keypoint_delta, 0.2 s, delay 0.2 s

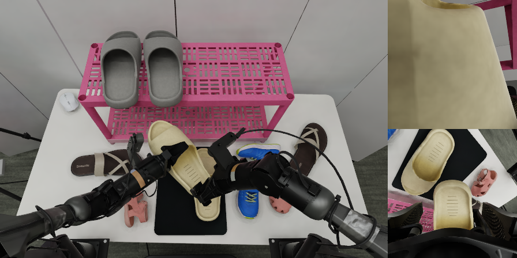R 48 634 177, -45 88 17, -73 -25 -64, 99. L -36 642 262, 72 25 65, 33 -94 0, 75. Camera 866, 1 89 46, 100 -1 0

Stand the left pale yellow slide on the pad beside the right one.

R498497503500499506493497501 L502501500488536498514461500
